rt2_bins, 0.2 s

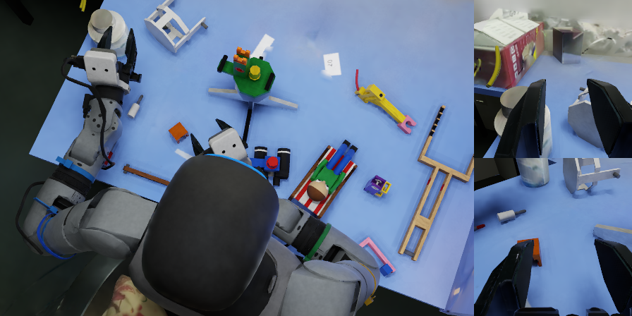R 207 112 74, 56 77 -30, 80 -60 -4, 49. L 298 305 148, 97 25 -1, 25 -97 0, 32. Camera -14 -32 1008, 20 8 -98, 36 -93 0

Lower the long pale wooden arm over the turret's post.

0 144 100 145 124 143 103 99 128 128 128 128 128 128 151
